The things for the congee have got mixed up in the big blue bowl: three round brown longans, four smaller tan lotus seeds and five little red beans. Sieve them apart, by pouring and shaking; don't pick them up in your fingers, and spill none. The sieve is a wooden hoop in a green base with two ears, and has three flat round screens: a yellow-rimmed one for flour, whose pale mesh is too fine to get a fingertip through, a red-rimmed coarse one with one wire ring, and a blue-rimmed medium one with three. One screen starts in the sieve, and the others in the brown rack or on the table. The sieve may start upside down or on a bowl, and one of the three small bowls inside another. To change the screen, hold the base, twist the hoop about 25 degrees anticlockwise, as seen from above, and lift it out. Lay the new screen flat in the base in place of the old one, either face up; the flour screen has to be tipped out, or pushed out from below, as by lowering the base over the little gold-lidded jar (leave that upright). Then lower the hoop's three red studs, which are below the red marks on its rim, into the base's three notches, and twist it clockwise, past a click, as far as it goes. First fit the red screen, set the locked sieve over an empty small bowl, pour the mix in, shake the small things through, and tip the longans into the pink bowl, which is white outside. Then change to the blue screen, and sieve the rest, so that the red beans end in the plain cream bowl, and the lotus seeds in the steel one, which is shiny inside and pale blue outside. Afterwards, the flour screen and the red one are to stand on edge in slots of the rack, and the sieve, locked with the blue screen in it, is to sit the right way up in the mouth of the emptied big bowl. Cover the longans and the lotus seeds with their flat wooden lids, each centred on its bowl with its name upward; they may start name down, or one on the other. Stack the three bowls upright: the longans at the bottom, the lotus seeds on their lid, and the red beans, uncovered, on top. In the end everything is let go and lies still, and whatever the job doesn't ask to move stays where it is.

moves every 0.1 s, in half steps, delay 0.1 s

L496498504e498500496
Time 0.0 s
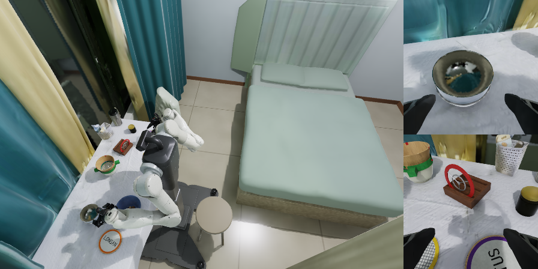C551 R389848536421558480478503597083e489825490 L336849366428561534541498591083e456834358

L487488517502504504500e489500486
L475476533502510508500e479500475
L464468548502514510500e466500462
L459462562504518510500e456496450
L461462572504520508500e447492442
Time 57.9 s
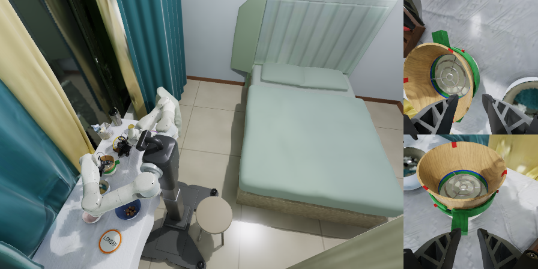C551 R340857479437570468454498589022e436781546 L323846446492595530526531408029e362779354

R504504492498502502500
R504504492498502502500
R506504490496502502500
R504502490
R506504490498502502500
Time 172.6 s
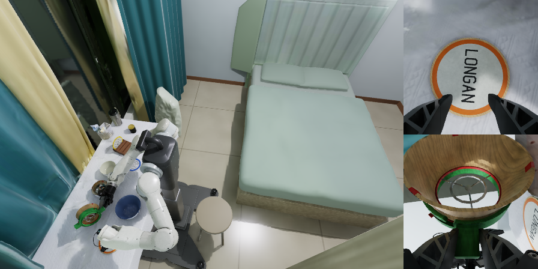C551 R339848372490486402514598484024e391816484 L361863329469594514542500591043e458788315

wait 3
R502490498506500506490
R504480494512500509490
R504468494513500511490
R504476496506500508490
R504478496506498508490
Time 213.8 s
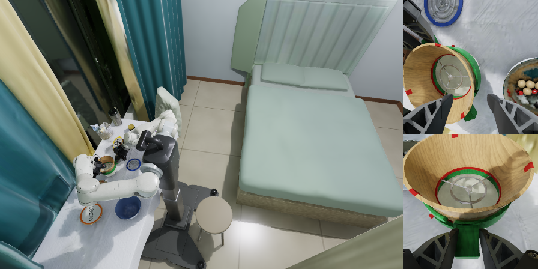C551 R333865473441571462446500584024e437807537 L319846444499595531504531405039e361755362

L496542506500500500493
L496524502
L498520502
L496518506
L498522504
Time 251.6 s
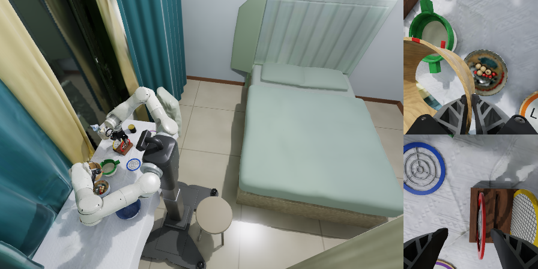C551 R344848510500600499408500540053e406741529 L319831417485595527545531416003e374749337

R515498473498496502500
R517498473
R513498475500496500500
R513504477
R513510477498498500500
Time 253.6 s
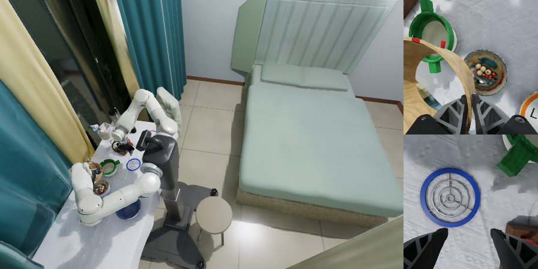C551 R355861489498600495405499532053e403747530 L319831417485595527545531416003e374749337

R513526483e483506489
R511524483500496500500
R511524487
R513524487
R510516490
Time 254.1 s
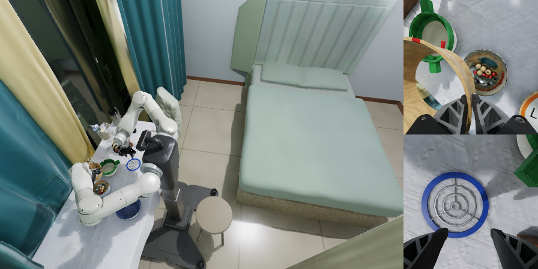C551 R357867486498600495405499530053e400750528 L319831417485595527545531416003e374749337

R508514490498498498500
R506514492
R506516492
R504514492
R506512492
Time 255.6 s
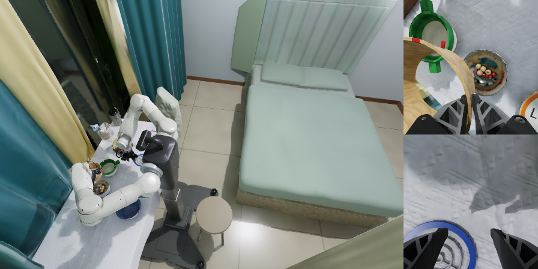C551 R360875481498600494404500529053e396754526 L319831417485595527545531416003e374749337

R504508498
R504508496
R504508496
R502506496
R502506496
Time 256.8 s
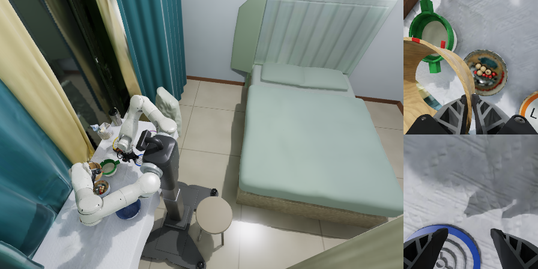C551 R362877480498600493404500528053e396755526 L319831417485595527545531416003e374749337

R523504517
R523504517
R521504515498500500500
R519504513
R515504513
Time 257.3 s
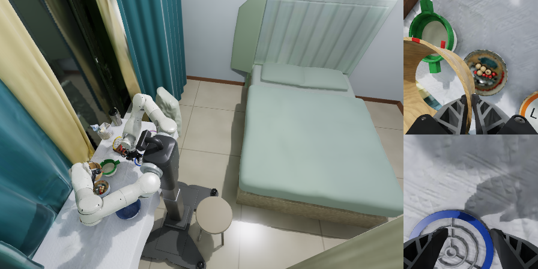C551 R368878484498600493404500527053e399755529 L319831417485595527545531416003e374749337

R515504511
R513502511
R512502509
R510502508
R510502508
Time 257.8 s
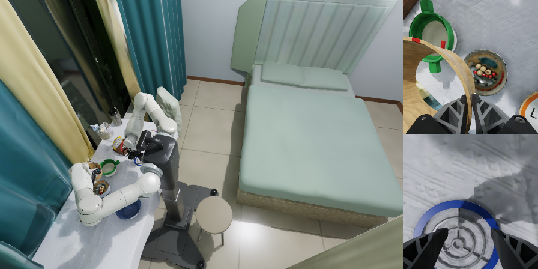C551 R371879486498600493404500527053e402755531 L319831417485595527545531416003e374749337

R508502508
R508500508
R506500506
R506500506498500502500
R506502504e512504509
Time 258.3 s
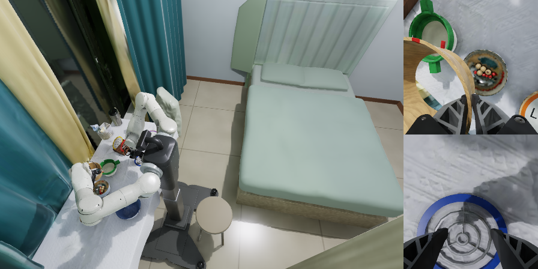C551 R373880488498600492404500527053e404755533 L319831417485595527545531416003e374749337

R508502506
R506502504
R508502506
R508502506
R506500506
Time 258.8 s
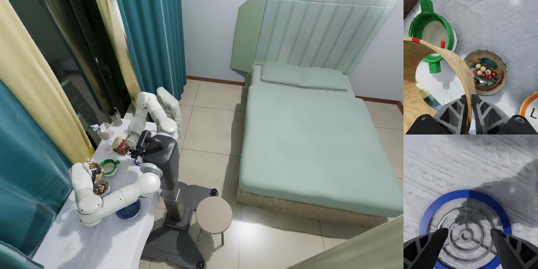C551 R374880489497600492404500527053e405756534 L319831417485595527545531416003e374749337

R504500504
R506500506
R506502506
R504500504
R502500500
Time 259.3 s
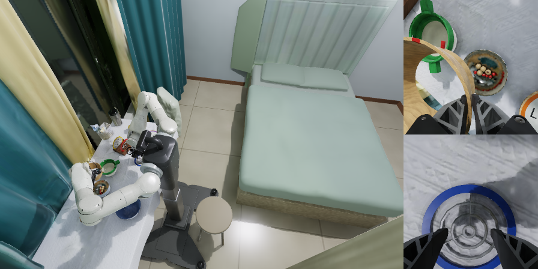C551 R376880490498600492404500527053e406756535 L319831417485595527545531416003e374749337

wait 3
R500504500
R500506500500504500500
R498508500
R498508502502504498500
R498508502502506498500
R498508500
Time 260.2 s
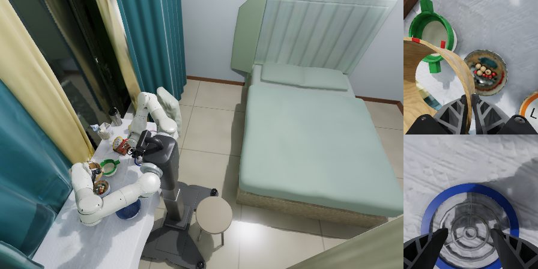C551 R376882490498600492405500530053e406757535 L319831417485595527545531416003e374749337

R498504500
R498504500502502500500
R498506500502504500500
R500508500
R500506502
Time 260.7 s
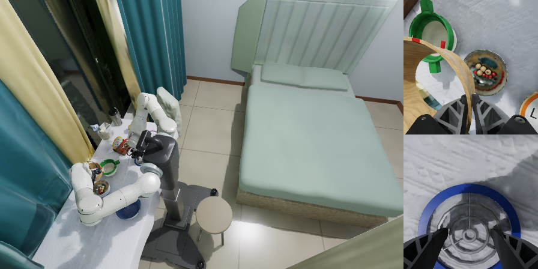C551 R376883490498600493405500532053e405758535 L319831417485595527545531416003e374749337

R498506502
R498508500
R498506500
hold
hold
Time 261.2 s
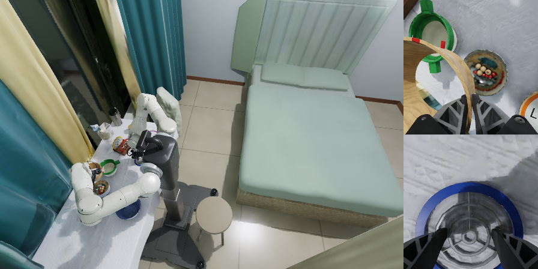C551 R376885490498600494406500533053e405759534 L319831417485595527545531416003e374749337

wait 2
R498502500500502500460
R498502500500502500460
R500498500500500500460
R500498500500500500460
R500498500500500500460
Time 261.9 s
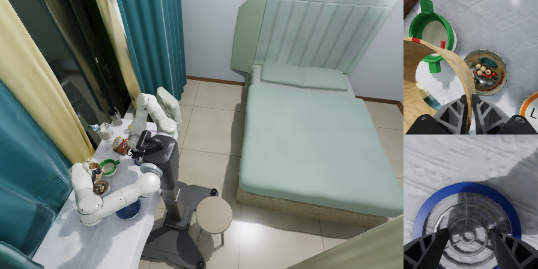C551 R376884490498600493406500533047e405759534 L319831417485595527545531416003e374749337

R500488500
R498476500
R496468500
R496468500
R496470500
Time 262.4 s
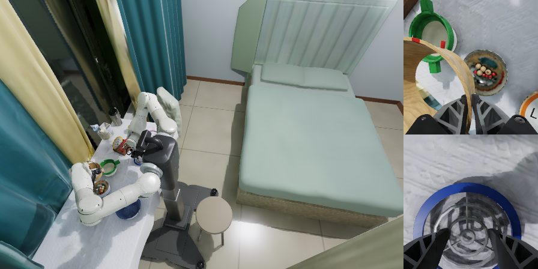C551 R375880490498600493406500533047e406756535 L319831417485595527545531416003e374749337

R496470500
R496472500
R498484500
R500496500
hold
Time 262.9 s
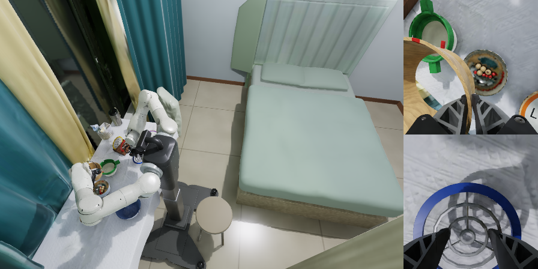C551 R374874490498600493406500533047e409754536 L319831417485595527545531416003e374749337

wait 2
Re517522515
Re533544529
Re540554532
R500500496e539556526
R500500496e537554522
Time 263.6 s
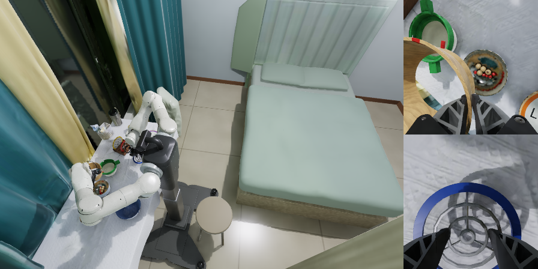C551 R375874490498600494406500533047e414761540 L319831417485595527545531416003e374749337

R500500496
R500500496
hold
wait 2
R492492496 L500500496
R484482493500502500490 L498500492
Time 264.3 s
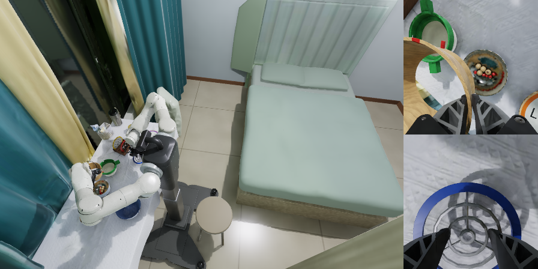C551 R375874490498600494406500533047e418767542 L319831416485595527545531416003e374749336

R478476491 L497500488
R476476491500504502490 L497500486
R476478491e479474489 L497500486
R476478491e477468487 L497500488
R476476495502502502490 L499500488
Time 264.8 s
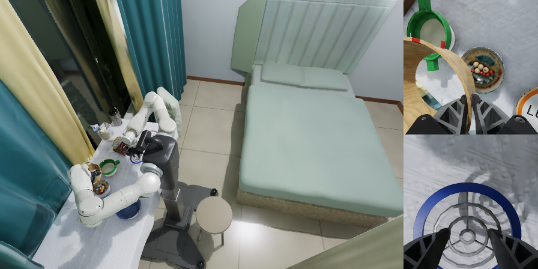C551 R370869487498600493407501536047e415764541 L318831414485595527545531416003e375750335

R480480495 L499500488
R478480491500502502490 L499500488
R476480491500504500490e477470483 L499500488
R475480489e473462479 L497500488
R472480495502502502490 L497500488
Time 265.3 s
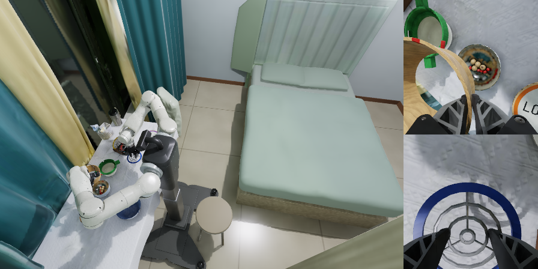C551 R366864485498600493408501538047e411759538 L318831411485595527545531416003e377750333

R476482493 L497500486
R476480491500504502490 L497500486
R475480489e479464477 L497500486
R476482491e477458473 L497500488
R474486497502502502490 L497500488
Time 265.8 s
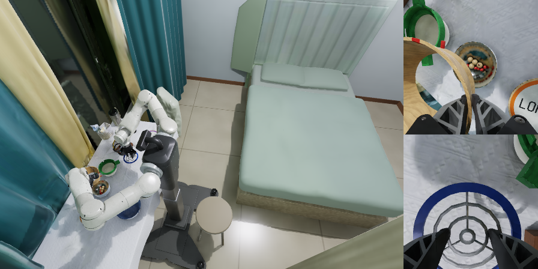C551 R360860482498600493409501541047e406753534 L318831408485595527545531416003e378751332

R474492493502506500490 L497500488
R469492489e475476471 L495500486
R469492487500504502490e472470467 L495500486
R470492493 L495498486
R472494493500504500490 L497498486
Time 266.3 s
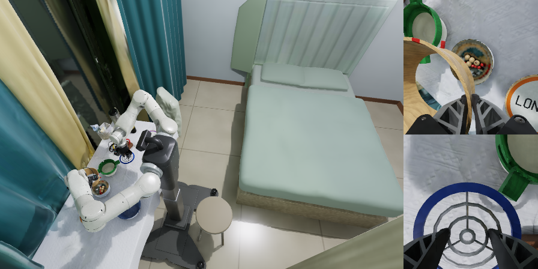C551 R354858480497600493410500544047e401748528 L317831406485595527545531416003e379751330

R471494489500504500490 L497500486
R473494487e478476467 L497500488
R475496487500504500490e476474463 L498500492
R470498495 L498500496
R468500493502504502490
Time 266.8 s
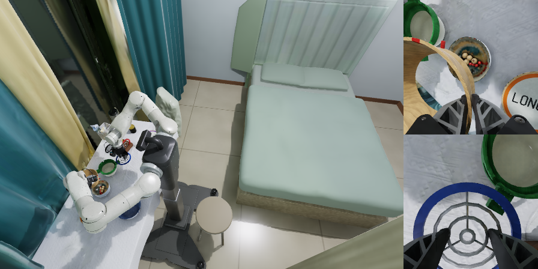C551 R348856477497600493412501547047e396744521 L317831403485595527545531416003e380751329

R471502487500506500490
R471500485e478488465
R471500487500504500490e478484461
R470498493
R472500493502504502490
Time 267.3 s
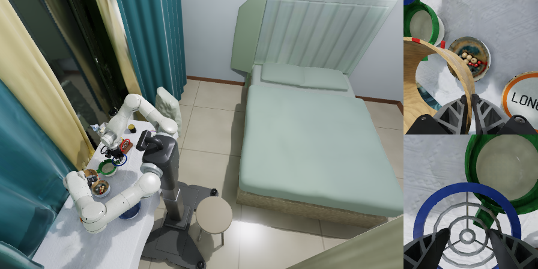C551 R341857473497600493413501550047e391743515 L317831403485595527545531416003e380752329

R473502489
R473500485500504500490
R471500485500506500490e482494465
R471500487e482492463
R470500493502504502490
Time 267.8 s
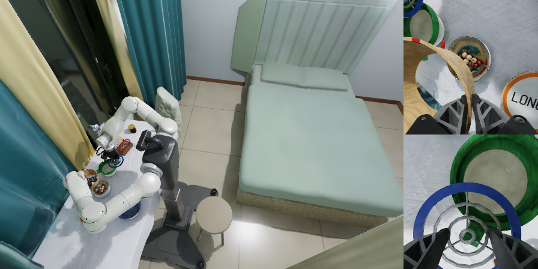C551 R335857470497600493415501553047e387744509 L317831403485595527545531416003e380752329

R470500491
R473502487500504500490
R475500487
R475500489500504500490e487498469
R477500489e488496466
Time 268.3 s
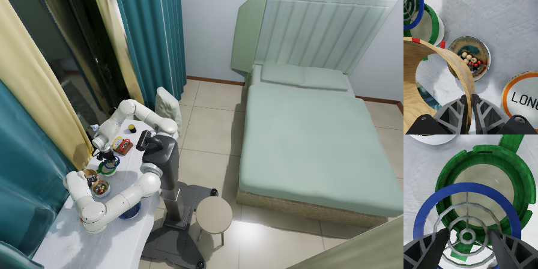C551 R328857468496600493417501556047e384745504 L317831403485595527545531416003e380752329

R478498495502502502490
R480498495
R484502493500504500490
R486502493
R488500493e493496476
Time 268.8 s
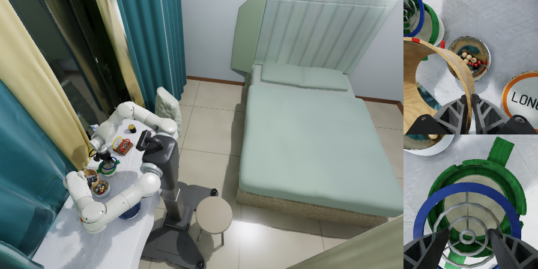C551 R324857466496600494419500558047e381746498 L317831403485595527545531416003e380752329

R488500493e495494476
R486498499
R486498499500502502490
R492500498
R492500498
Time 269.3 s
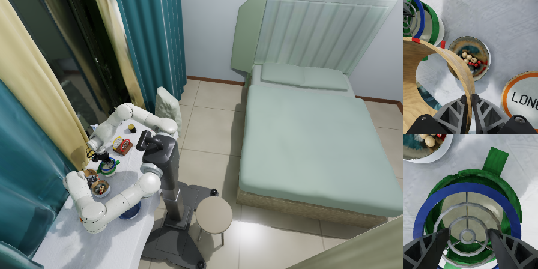C551 R321857464496600493419500559047e380746495 L317831403485595527545531416003e380752329

R492500496e495498480
R492502496502502500490e495496478
R490500500
R490498500
R492500498
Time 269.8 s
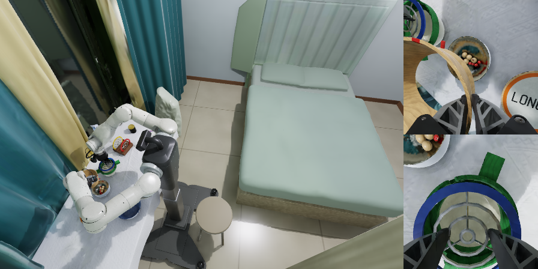C551 R319857463495600494420500560047e379746492 L317831403485595527545531416003e380752329

R494500498
R492500498500502500490
R492500498
R492500496e497498482
R496500498e497496484
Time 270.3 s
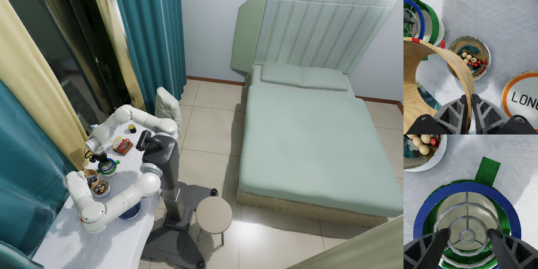C551 R318857463496600493420501561047e379747491 L317831403485595527545531416003e380752329

R496498502
R496498502
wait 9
R500506500488500511490
R502512500477500517490
R510510502480502511490
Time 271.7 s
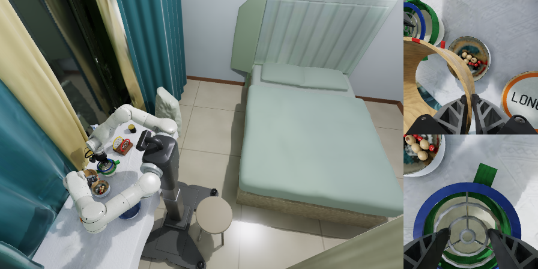C551 R316858463490599489420499560047e380746492 L317831403485595527545531416003e380752329

R510510498482500511490
R506510496481500513490
R508512502481500513490
R508512500492500504490
R510514502504500494490
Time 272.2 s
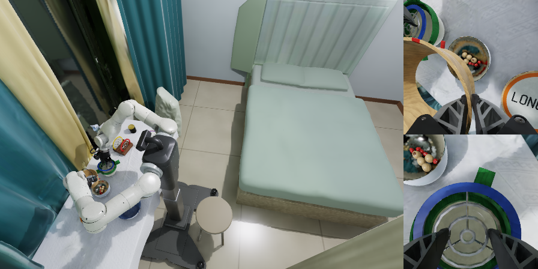C551 R317860463479594473421499561047e383747503 L317831403485595527545531416003e380752329

R506512500510500492490
R504510500510500492490
R504510500508500494490
R502510502508500494490
R504510502506500494490
